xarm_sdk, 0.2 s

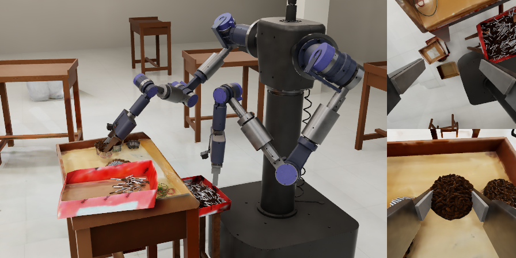R 717 -144 70, 66 -6 -75, -8 -100 1, 53. L 390 276 69, 5 -2 -100, -34 -94 0, 89. Camera 978 1679 808, -32 -88 -34, -94 34 0
right.set_servo_cartesian([717.0, -143.8, 69.7, 179.0, -41.4, -4.0])
right.set_gripper_position(500)
left.set_servo_cartesian([389.6, 276.2, 69.5, -179.9, -3.3, -19.9])
left.set_gripper_position(844)

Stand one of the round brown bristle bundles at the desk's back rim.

right.set_servo_cartesian([771.4, -107.5, 74.5, 179.4, -41.8, 9.3])
right.set_gripper_position(114)
left.set_servo_cartesian([387.4, 273.0, 67.7, -179.9, -3.0, -19.6])
left.set_gripper_position(850)
